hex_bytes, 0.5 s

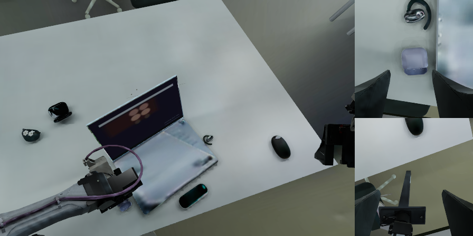R 432 580 198, 3 87 50, 100 -1 -3, 87. L -200 821 124, -18 94 30, 86 0 52, 59. Camera 895, 1 88 47, 100 -1 0

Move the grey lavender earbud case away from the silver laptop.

80080080080080080000077981B90B8018007FB53C
